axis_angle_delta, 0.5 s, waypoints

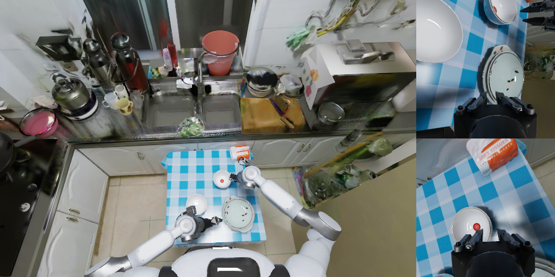R 499 -120 92, 25 19 -95, -33 -91 -26, 31. L 270 -35 95, 20 -58 -79, 19 -77 62, 19. Camera 76 44 1363, 49 -2 -87, -3 -100 1

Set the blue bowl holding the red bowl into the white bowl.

right position: 0.0 -0.2 0.0; rotation: -0.97 0.11 0.20 0.3; gripper: 3.2
left position: -4.0 6.5 5.4; rotation: 0.79 -0.52 0.33 0.3; gripper: 9.0
